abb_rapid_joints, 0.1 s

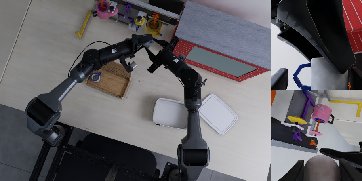R joints 19 115 -104 60 45 91, 477 9 295, 43 79 -43, -90 34 -27, 40. L joints -18 105 -79 71 -31 33, 482 32 311, 68 -72 -15, -2 19 -98, 74. Camera 180 -35 1232, 12 4 -99, 34 -94 0
T_ROB_R: MoveAbsJ [19.2,115.1,-104.2,60.2,45.0,90.7], vmax, fine, tool0;
T_ROB_R: g_MoveTo 39.7;
T_ROB_L: MoveAbsJ [-18.5,105.4,-79.2,70.5,-30.8,33.2], vmax, fine, tool0;
T_ROB_L: g_MoveTo 73.6;

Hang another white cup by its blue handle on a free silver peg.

T_ROB_R: g_MoveTo 29.1;
T_ROB_L: g_MoveTo 51.2;
